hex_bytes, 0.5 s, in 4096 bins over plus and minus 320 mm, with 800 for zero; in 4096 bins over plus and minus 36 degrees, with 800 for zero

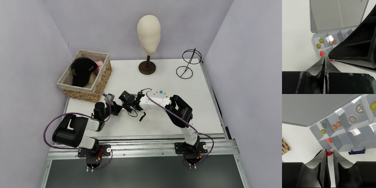R -113 905 452, -24 85 47, 61 51 -61, 14. L -143 905 453, 58 32 75, 80 -37 -47, 0. Camera 945, 0 85 53, 100 0 0

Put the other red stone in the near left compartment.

8597C37367C87EB79FB227FF7FE80180480F801FFF
